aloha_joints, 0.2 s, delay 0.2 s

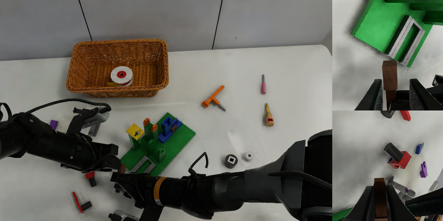R joints 68 111 -41 2 -28 -100, 181 106 56, 33 72 -61, 12 61 78, 9. L joints -11 94 -37 -51 45 32, 225 126 82, -2 -57 -82, -9 -81 57, 23. Camera -1 15 684, 52 -4 -85, -9 -100 0
[-0.186, 1.640, -0.650, -0.898, 0.782, 0.557, 0.23, 1.185, 1.932, -0.713, 0.030, -0.492, -1.751, 0.09]

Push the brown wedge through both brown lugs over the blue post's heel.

[-0.001, 1.458, -0.660, -0.854, 0.864, 0.644, 0.22, 1.197, 1.857, -0.805, -0.005, -0.140, -1.565, 0.00]
